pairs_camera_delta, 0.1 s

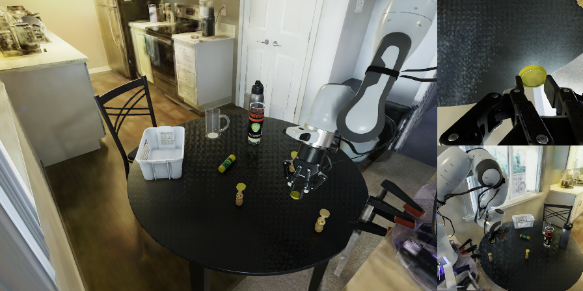R 246 151 791, -25 93 27, 83 35 -44, 31. Camera 722, 1 -84 -55

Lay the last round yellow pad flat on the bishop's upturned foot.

position x=+54 y=+3 z=-6 rotation rx=+0.4 ry=-3.8 rz=-6.2 grip=-31
